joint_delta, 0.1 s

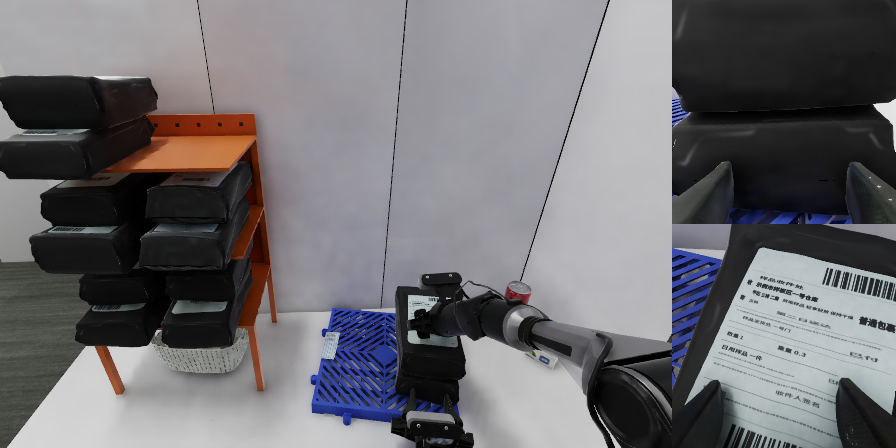R joints 10 98 -65 -11 15 12, 462 -234 166, 70 9 -71, 12 -99 0, 56. L joints -69 164 -123 -70 -66 51, 360 -215 57, 98 -22 -3, -22 -97 -3, 58. Camera -90 -22 683, 89 -2 -45, -3 -100 -1

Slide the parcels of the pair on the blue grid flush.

R506492496508532490499 L500500500500500500501
